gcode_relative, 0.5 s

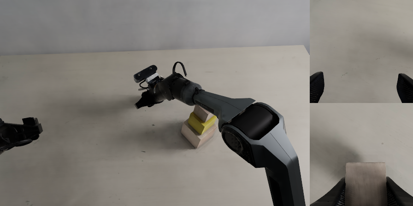R 456 12 47, 41 28 -87, 57 -83 0, 39. L 261 356 218, 68 14 -71, 21 -98 0, 86. Camera 5 9 726, 53 -2 -85, -3 -100 0

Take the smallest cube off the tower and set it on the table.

T1 G91 G1 X-4.2 Y-2.8 Z-17.5 A0.0 B0.0 C0.0 S0.0
T2 G91 G1 X0.0 Y0.0 Z0.0 A0.0 B0.0 C0.0 S85.6
